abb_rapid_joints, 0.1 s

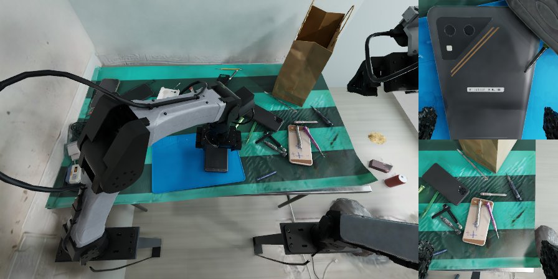R joints -13 78 99 -83 -6 -13, 283 -353 309, 48 0 -88, 2 -100 2, 94. L joints -51 129 104 -64 0 -47, 278 -31 30, 1 -1 -100, -7 -100 1, 93. Camera -5 14 609, 48 -3 -88, -3 -100 1
T_ROB_R: MoveAbsJ [-12.7,77.9,99.4,-83.3,-5.8,-12.9], vmax, fine, tool0;
T_ROB_R: g_MoveTo 94.0;
T_ROB_L: MoveAbsJ [-51.2,129.4,104.3,-63.6,0.0,-47.2], vmax, fine, tool0;
T_ROB_L: g_MoveTo 93.1;

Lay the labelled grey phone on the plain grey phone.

T_ROB_L: MoveAbsJ [-51.3,130.8,104.3,-63.3,0.1,-46.8], vmax, fine, tool0;
T_ROB_L: g_MoveTo 93.8;
